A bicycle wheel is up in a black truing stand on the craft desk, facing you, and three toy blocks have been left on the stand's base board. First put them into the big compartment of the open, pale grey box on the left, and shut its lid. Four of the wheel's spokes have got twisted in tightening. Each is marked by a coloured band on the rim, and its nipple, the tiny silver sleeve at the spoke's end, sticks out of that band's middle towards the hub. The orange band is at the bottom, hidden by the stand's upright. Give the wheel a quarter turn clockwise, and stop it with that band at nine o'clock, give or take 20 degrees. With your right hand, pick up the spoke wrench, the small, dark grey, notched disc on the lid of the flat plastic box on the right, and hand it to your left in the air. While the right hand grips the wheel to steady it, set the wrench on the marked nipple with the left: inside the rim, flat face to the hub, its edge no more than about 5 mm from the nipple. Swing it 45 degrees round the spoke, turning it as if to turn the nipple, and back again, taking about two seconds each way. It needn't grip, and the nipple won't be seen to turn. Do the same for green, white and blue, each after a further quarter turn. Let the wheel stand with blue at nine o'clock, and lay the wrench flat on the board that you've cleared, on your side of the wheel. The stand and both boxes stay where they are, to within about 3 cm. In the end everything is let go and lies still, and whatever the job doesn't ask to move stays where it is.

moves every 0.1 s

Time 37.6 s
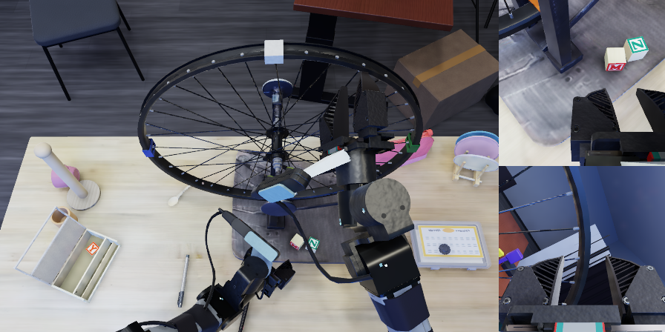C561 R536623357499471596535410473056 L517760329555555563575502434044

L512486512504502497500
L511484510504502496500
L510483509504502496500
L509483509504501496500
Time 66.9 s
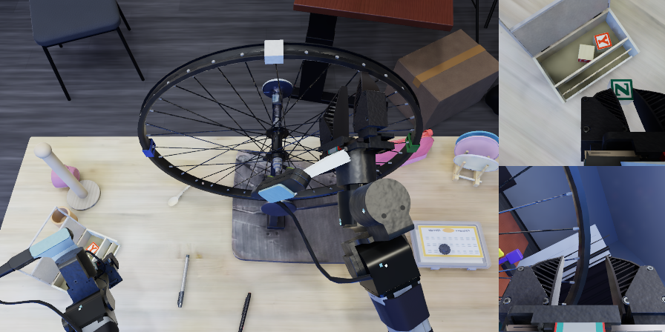C561 R536623356499471596535410473056 L399748320464577553583499556028

L472494502502497502500
L469493504503496502500
L472491506503497503500
L469493507504496503500
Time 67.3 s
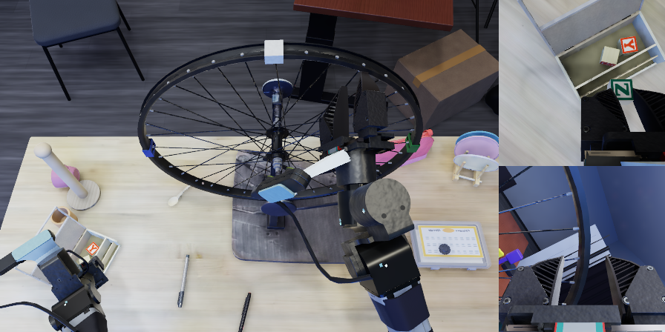C561 R536623356499471596535410473056 L390750318462580547578500563028

L465495507504494504500
L469494507504495504500
L468500508503494504500
L467503508503492504500
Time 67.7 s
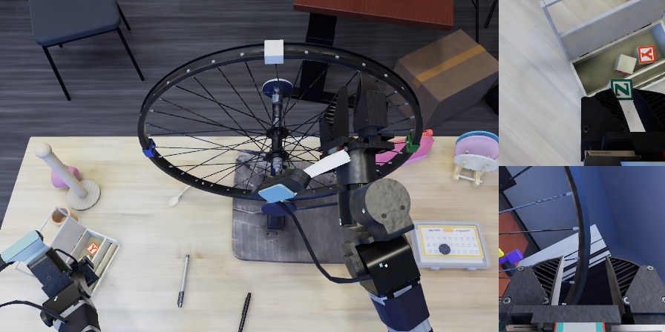C561 R536623356499471596535410473056 L382754318460581543573501568028

L471501508503493504500
L475504508503493504500
L479505510504494504500
L482502510505495504500
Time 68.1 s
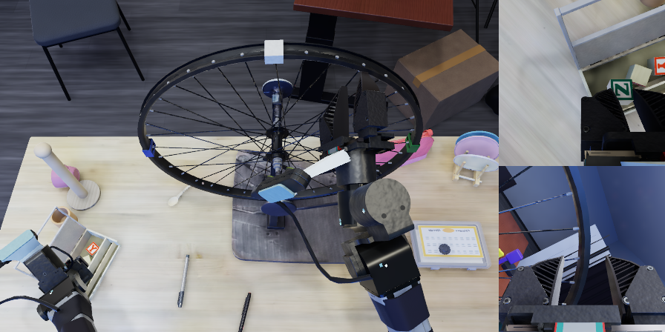C561 R536623356499471596535410473056 L377758319458582539570502572028

L486506509504496504500
L489506507504497504500
L491509506504498503500
L496513503
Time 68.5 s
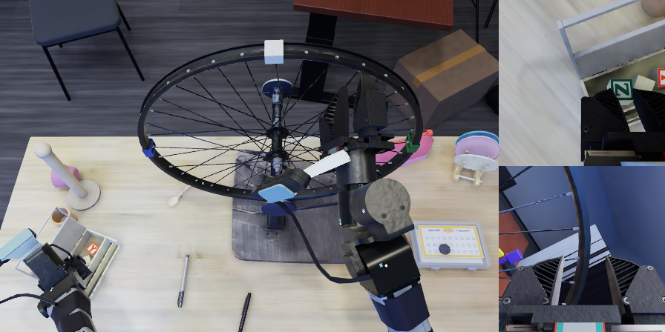C561 R536623356499471596535410473056 L374761321455580540568502573028

L498513501501499501500
L499512500
L499511500501499500500
L500512499
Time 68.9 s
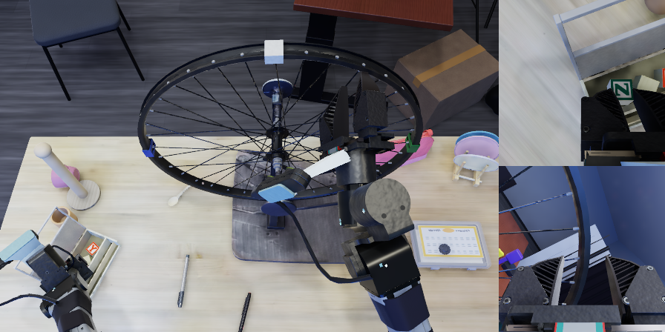C561 R536623356499471596535410473056 L374764321455580539568502573028

L500513499
L500510499
L500507499
L499504500
